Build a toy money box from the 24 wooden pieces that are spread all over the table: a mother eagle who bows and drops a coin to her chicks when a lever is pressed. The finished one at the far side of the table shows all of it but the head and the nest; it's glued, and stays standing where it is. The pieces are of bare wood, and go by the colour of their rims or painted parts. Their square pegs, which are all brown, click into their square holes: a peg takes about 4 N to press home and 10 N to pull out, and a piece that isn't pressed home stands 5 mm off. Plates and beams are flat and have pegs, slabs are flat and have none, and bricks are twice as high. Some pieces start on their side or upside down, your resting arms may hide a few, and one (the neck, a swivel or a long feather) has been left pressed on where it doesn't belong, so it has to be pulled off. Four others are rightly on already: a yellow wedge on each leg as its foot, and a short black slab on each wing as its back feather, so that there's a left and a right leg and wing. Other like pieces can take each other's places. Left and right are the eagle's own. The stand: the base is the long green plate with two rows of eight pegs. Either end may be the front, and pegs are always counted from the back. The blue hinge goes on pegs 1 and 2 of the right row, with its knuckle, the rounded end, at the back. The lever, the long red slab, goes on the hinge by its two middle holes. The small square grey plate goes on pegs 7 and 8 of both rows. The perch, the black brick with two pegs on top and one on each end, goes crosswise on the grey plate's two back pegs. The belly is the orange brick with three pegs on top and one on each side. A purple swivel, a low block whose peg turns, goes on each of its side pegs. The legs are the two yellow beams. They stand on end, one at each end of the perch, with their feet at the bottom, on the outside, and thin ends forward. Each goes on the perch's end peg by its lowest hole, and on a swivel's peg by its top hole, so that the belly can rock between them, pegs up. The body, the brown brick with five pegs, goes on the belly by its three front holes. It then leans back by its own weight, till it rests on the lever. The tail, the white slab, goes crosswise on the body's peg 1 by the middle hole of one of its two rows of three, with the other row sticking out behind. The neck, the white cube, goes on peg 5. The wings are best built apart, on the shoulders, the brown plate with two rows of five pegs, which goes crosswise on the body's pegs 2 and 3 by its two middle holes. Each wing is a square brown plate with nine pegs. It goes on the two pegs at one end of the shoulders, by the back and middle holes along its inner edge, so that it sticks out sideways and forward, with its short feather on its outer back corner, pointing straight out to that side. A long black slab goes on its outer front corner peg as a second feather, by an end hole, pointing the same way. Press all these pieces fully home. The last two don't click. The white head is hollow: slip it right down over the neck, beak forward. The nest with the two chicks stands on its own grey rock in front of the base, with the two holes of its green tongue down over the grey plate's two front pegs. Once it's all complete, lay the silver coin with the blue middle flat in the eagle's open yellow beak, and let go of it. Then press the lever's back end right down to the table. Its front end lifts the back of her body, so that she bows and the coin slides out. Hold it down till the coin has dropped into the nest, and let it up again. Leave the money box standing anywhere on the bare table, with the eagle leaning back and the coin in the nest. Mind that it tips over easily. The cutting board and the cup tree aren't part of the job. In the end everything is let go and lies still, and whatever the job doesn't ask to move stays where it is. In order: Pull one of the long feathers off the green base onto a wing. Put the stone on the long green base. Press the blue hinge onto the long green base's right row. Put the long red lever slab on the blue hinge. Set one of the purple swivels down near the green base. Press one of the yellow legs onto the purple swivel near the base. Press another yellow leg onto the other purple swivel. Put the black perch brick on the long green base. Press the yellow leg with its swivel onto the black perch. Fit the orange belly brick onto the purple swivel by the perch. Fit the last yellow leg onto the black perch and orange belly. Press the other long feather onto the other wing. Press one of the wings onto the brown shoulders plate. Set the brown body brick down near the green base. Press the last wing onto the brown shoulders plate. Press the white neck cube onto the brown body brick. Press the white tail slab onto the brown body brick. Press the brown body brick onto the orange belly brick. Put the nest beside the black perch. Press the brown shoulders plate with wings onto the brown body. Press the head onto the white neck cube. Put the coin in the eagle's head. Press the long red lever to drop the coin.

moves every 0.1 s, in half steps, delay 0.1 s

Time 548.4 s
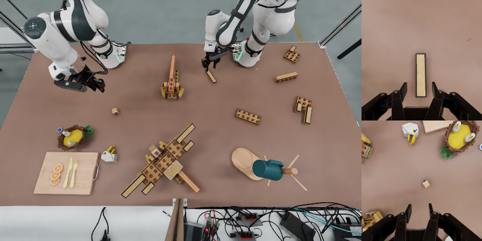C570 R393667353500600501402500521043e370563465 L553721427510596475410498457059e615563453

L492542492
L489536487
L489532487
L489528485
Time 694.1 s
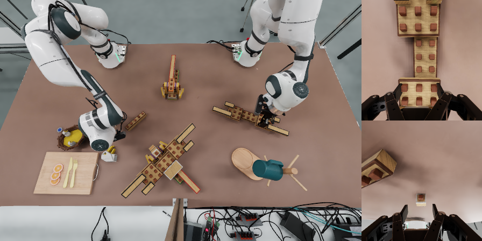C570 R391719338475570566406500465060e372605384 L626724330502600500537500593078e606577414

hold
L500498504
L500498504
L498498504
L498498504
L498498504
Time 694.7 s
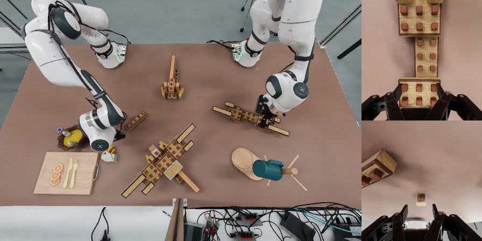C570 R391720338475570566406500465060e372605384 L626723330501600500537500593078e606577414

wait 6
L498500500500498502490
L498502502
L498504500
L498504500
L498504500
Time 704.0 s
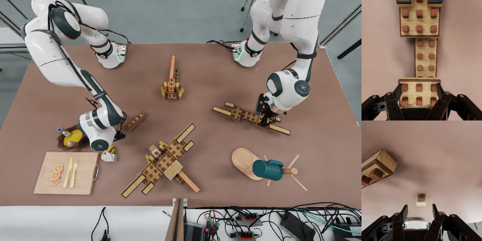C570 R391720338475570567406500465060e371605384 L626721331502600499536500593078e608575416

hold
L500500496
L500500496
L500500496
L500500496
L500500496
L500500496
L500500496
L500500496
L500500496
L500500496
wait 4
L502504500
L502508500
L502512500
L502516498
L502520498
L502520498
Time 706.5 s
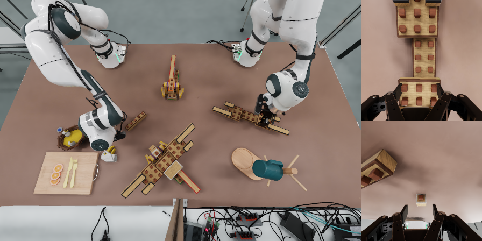C570 R391720338475570567406500465060e371605384 L625723332503600501537498593078e607576415

L501512490
L501510490
L501510490
L501510490
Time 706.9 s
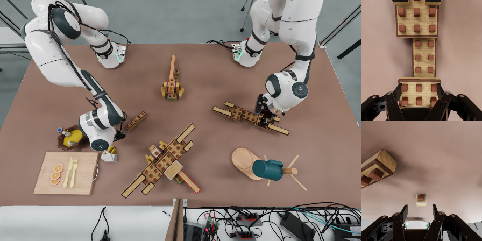C570 R391720338475570567406500465060e371605384 L625723331503600501537498593078e607576415

L502510492
L502508494
L502504496
hold
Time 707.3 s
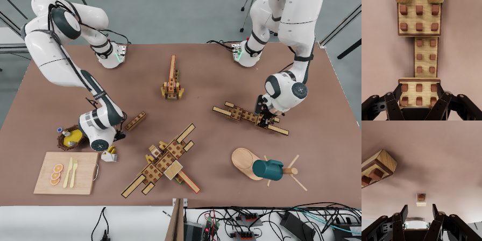C570 R391720338475570567406500465060e371605384 L626724331502600500536499593078e607577414

hold
hold
hold
hold
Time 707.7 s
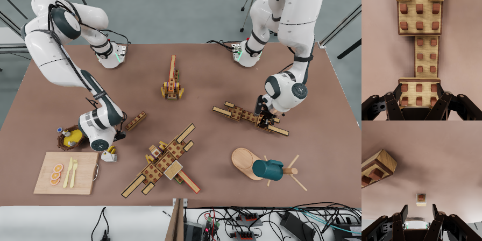C570 R391720338475570567406500465060e371605384 L626725330502600500536499593078e607577413

L498494502
L498490502
L498492502
L498494504
L498498504
L498500504
L498500504
L498500504
L500500504
L500500504
L500500504
L500500504
L500500504
L500500504
L500500504
L498500504
L498498504
L498498504
L500498504
L500498504
L500498504
L500498504
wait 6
L498498500
L500500500
L500504500
L500506500
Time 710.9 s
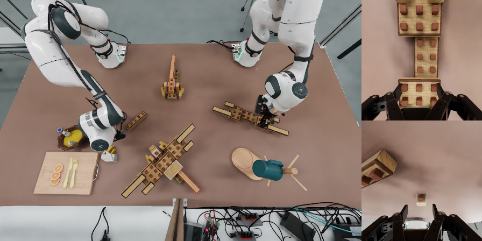C570 R391720338475570567406500465060e371605384 L625724330502600500536500593078e607577414

L500508500
L500510500
L500512500
L500514500
L502512500
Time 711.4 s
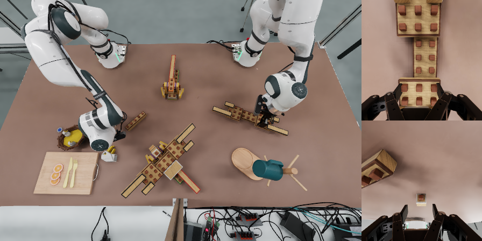C570 R391720338475570567406500465060e371605384 L625725331502600500536499593078e607577414

L502512500
L502512500
L502512500
L502512500
L502512500
L502512500
L502512500
L500510496
L498508492
L500508492
L504508492
L504508494
L506508496
L506508498
L506508500
L504508502
L502508504
L498508504
L496508504
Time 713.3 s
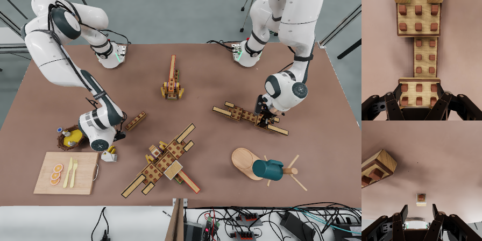C570 R391720338475570567406500465060e371605384 L626725331501600500536500593078e607577414

L494508500
L492508498
L494508496
L496508492
L501508490
L503508488
L507508490
L510508493
L510508495
L510508499
L506508502
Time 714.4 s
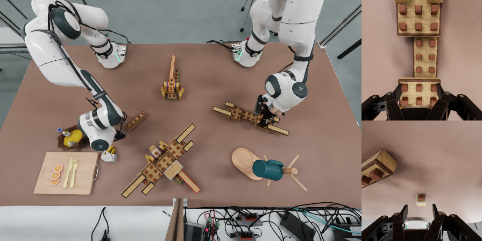C570 R391720338475570567406500465060e371605384 L626725331501600499536500593078e607577414

L504508506
L500508506
L496508508
L492508506
L488508501
L488508497
L488508493
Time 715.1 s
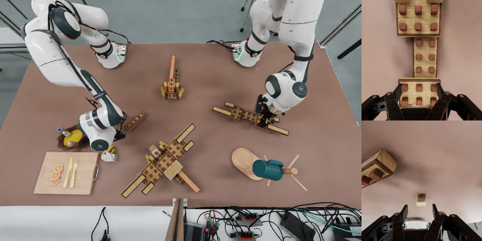C570 R391720338475570567406500465060e371605384 L626725331501600499536500593078e608577414

L496510496
L504512498
L504512498
L504512498
L504512498
L504512498
L504512498
L504512498
L504512498
L504512498
L504512498
L502508498
L502504498500500500490
L502500500
L502494500
L502490500
L502484500
L502478496
L504472494500500498490
L504474496
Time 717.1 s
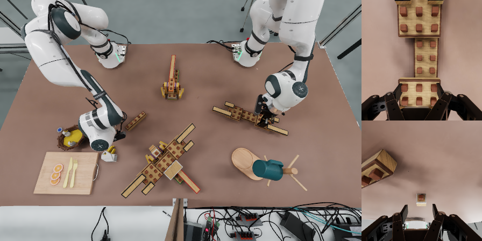C570 R391720338475570567406500465060e371605384 L625724331501600499536501593078e608576414

L504478498
L502484502
L500488504
L500490504
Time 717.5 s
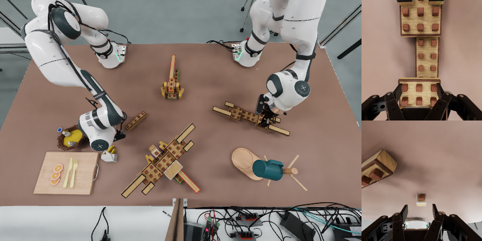C570 R391720338475570567406500465060e371605384 L626722330501600498537502593078e609576415

L500492504
L498492500
L498496500
hold
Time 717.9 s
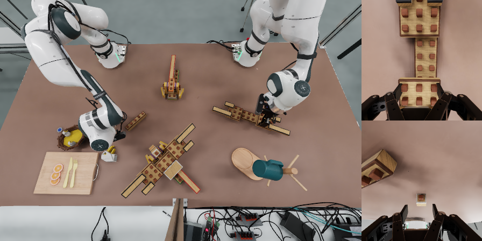C570 R391720338475570567406500465060e371605384 L626721330502600499537500593078e609575416

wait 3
L502506498
L502510498
L502514498
L502518498
L502520498
L502522498
L502524496
L502524496
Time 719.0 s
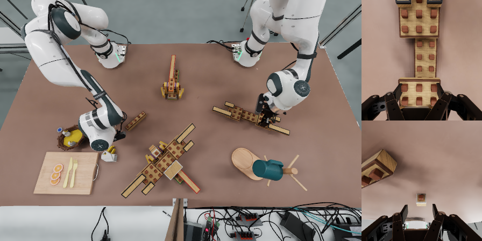C570 R391720338475570567406500465060e371605384 L625721331502600500536500593078e609575416

L504524494
L504522492
L506522492
L507520490
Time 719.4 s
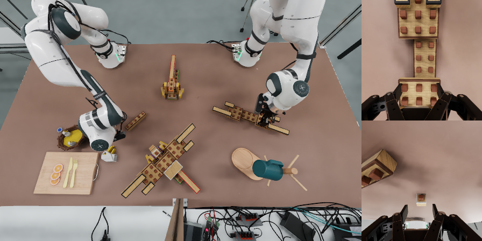C570 R391720338475570567406500465060e371605384 L625722331502600500537499593078e609575416

L507520490
L505518490
L505514490
L503506490
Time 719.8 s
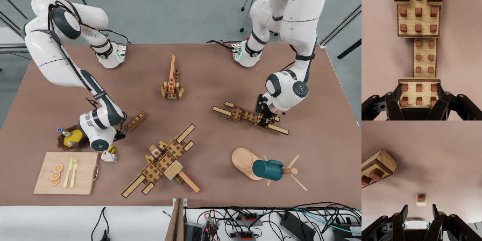C570 R391720338475570567406500465060e371605384 L626724331502600500535500594077e608576415

L501500490
L498498492
L498498496
hold
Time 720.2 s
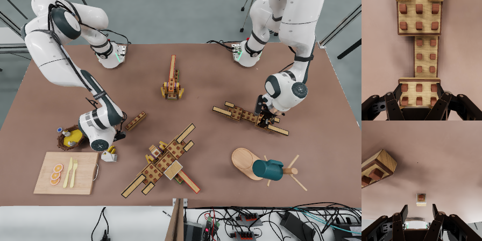C570 R391720338475570567406500465060e371605384 L626725330502600499536500593077e608577414

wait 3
L500500502
L500502502
L500504502
L500506502
L500508504
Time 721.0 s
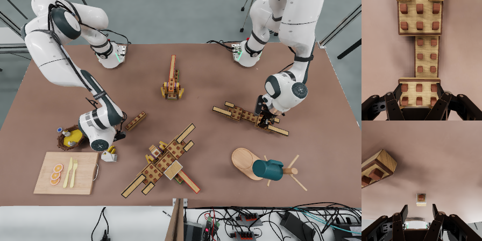C570 R391720338475570567406500465060e371605384 L626725330502600499536500593077e608577413

L500512506
L500514506
L500514508
L500514508
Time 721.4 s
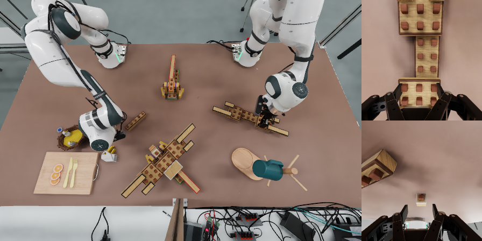C570 R391720338475570567406500465060e371605384 L626725330501600499536501593077e608577413

L500514508
L500514508
L500514508
L500514508
L500514508
L500514508
L500512504
L498508500
L500508500
L502508500
L504508502
L506508504
L506508506
L503508510
L501508512
L499508514
L497508512
L493508512
L493508510
L492508508
L492508504
L494508502
L498508500
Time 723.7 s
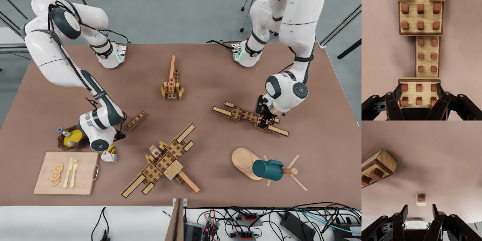C570 R391720338475570567406500465060e371605384 L626725330501600499536501593077e608577413

L502508498
L508510500
L512510503
L512510507
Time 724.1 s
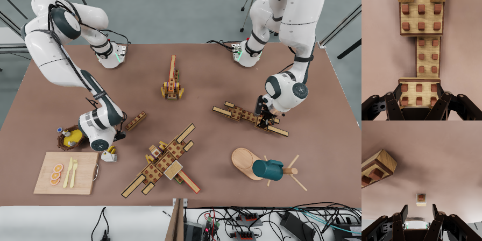C570 R391720338475570567406500465060e371605384 L625725329501600499536501593077e608577413

L511510511
L507510514
L503510518
L499508520
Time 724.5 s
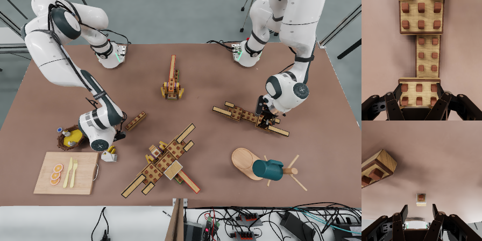C570 R391720338475570567406500465060e371605384 L626725329501600498536501593077e608577413

L495508520
L491510518
L487510515
L487508511
L488508507
L491510510
L499512512
L501512512
L501512512
L501512512
L501512512
L501512512
L501512512
L501512512
L501512512
L501512512
L502508508
L502504504
L502500502500500500490
L502494500
L502490500
L502484500
L502478504
L502472508502500496490
L502472508
L500472508
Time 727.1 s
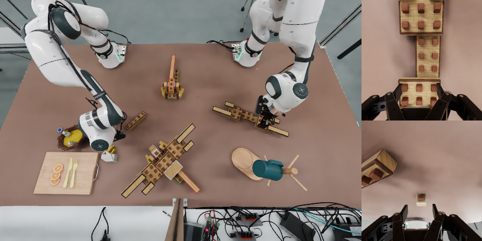C570 R391720338475570567406500465060e371605384 L626724329502600499537501593077e608577413

L496474508
L496474508
L494476508
L496482508
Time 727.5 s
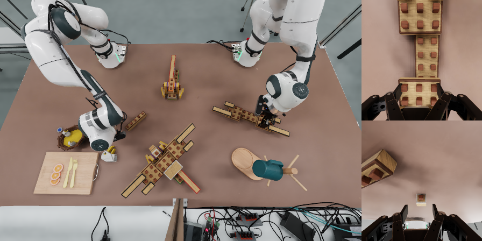C570 R391720338475570567406500465060e371605384 L626723329503600499537499593077e608577414

L498492508
L500500508
L502504508
L502506504
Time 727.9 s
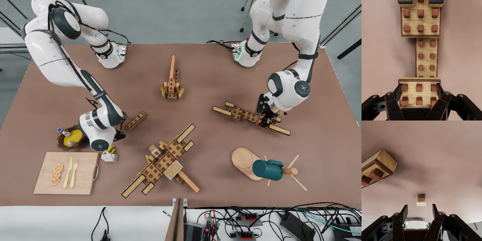C570 R391720338475570567406500465060e371605384 L625721330502600500536500593077e609575416

L502504498
L500502494
L500502494
L500502494
L500502494
L500502494
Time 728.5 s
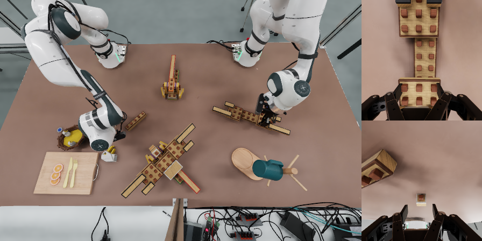C570 R391720338475570567406500465060e371605384 L626721331502600500536499593077e609575416

L500502496
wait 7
L502506498
L502510498
L502514498
L502518498
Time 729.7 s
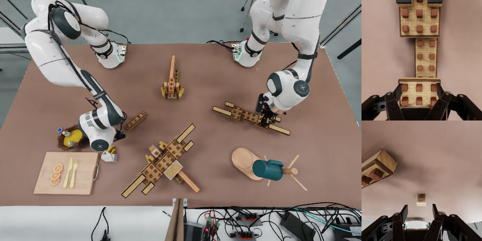C570 R391720338475570567406500465060e371605384 L625721330503600499537500593077e609575416

L502518498
L504518498
L504514496
L502512496
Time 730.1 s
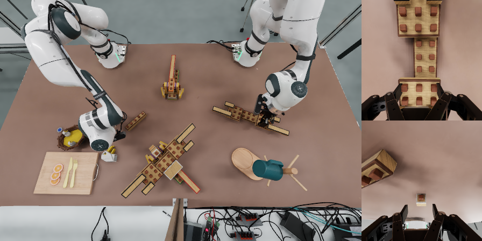C570 R391720338475570567406500465060e371605384 L625723331504600500538499593077e608576415

L500510496
L500506496
L500506494
L500504494
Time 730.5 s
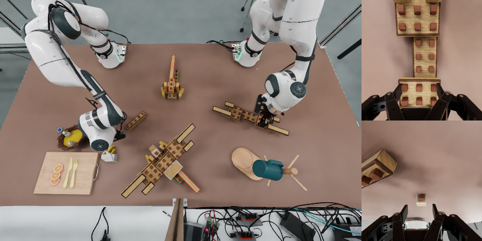C570 R391720338475570567406500465060e371605384 L626724331504600500538499593077e608576414

L500504494
L500504494
L500504494
L500502494
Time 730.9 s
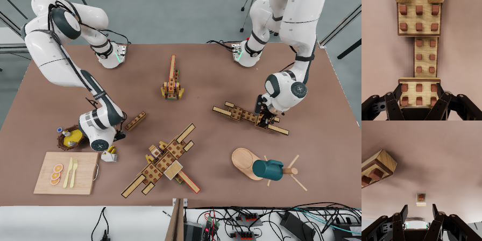C570 R391720338475570567406500465060e371605384 L626724331503600499536499593077e608576414

L500500496
hold
hold
hold
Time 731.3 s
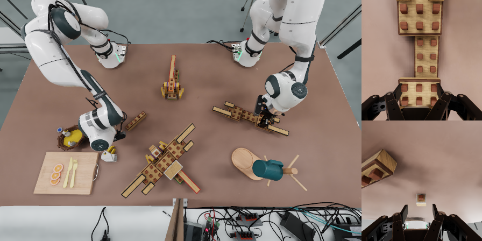C570 R391720338475570567406500465060e371605384 L626724330503600499536500593077e608577414

hold
L500500502
L500502502
L500504502
L500506502
L500508502
L500510502
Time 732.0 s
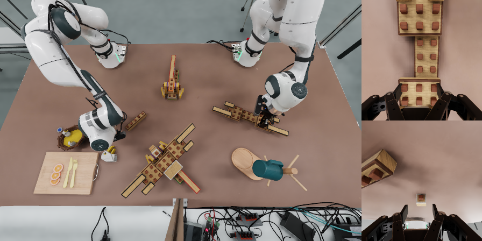C570 R391720338475570567406500465060e371605384 L626725330502600499537500593077e608577413

L502510504
L504512504
L504508502
L504506500
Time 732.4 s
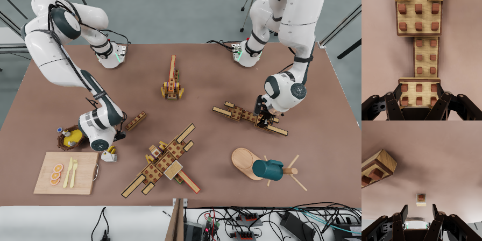C570 R391720338475570567406500465060e371605384 L625726331502600500537499593077e608577413

L502504500
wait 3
L502506498
L502510496
L502514498
L502516500
